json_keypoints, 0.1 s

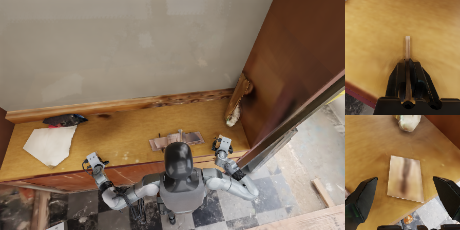R 209 -275 866, 71 -35 -61, -45 -89 -1, 81. L 200 489 824, 72 34 -61, 43 -90 0, 6. Camera -130 32 1907, 48 -2 -88, -8 -100 -2
{"right": {"points": [123.9, -233.6, 939.6, 231.6, -230.1, 866.6, 186.6, -320.0, 865.3]}, "left": {"points": [113.6, 447.3, 896.8, 205.3, 477.0, 824.1, 194.1, 500.3, 824.2]}}

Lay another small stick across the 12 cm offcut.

{"right": {"points": [124.0, -233.8, 939.6, 231.8, -229.7, 866.6, 186.3, -320.7, 865.1]}, "left": {"points": [114.4, 447.0, 898.1, 204.9, 479.4, 825.6, 196.3, 497.5, 825.7]}}
